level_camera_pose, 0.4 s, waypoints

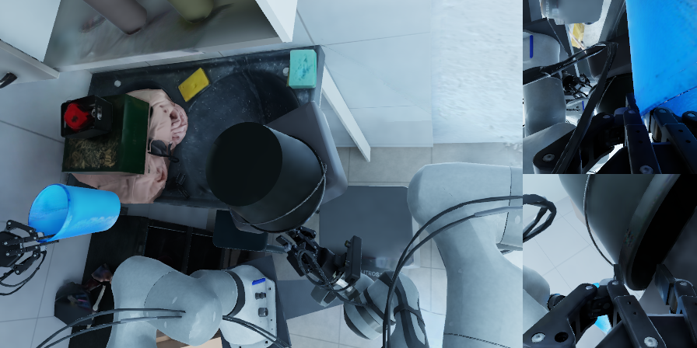R -339 834 100, -51 -69 52, -4 62 79, 36. L -840 585 86, 68 68 27, -11 -27 96, 10. Camera 950, -42 87 27, 90 43 0
R415708275449431552496562579036 L290646272568568527489473596010

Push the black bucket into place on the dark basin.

R422708270449445566496578562036 L290646271568568527489473596000
